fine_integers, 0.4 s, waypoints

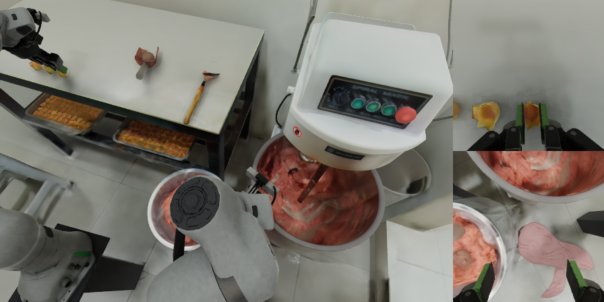R 188 -53 762, 22 -21 -95, -48 -87 8, 88. L 536 688 848, 39 -1 -92, -3 -100 0, 21. Camera 40 -43 1353, 51 12 -85, 24 -97 0
18847,-5278,76174,28745,-7221,3942,8760,53606,68766,84831,30745,-442,6308,2092

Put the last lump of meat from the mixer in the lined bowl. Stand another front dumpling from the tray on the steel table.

18847,-5261,76184,28740,-7220,3965,8752,53627,68760,84941,30677,-541,6220,3822
